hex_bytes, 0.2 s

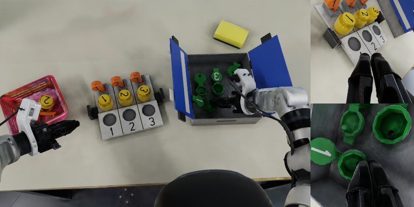R 183 657 297, -59 75 31, 81 52 29, 4. L -201 564 202, 68 48 55, 72 -58 -38, 0. Camera 682, 0 91 41, 100 0 0

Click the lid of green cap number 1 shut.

82A7EA78A800800800FFF800800800800800800FFF
